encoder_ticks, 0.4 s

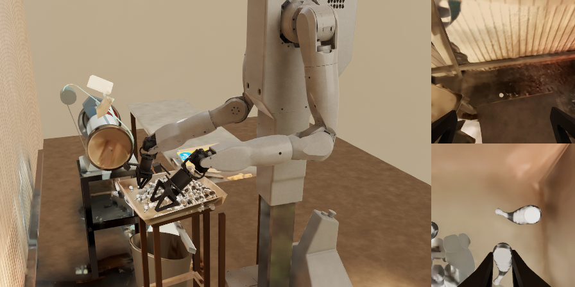R joints -13 6 -26 56 43 -44 30, 569 -325 29, 29 2 -96, 6 -100 0, 18. L joints -6 8 0 -95 0 38 0, 596 280 243, 78 7 -62, -2 -99 -13, 89. Torso joints -40. Base. Camera 797 1555 922, -29 -89 -34, -95 31 0
1895,2112,1753,2688,2542,1553,2389,18,1982,2136,2044,970,2045,2476,2048,89,-40,0,0,2048

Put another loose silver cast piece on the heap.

1949,2064,1869,2827,2595,1512,2582,11,1982,2136,2044,970,2045,2476,2048,89,-40,0,0,2048
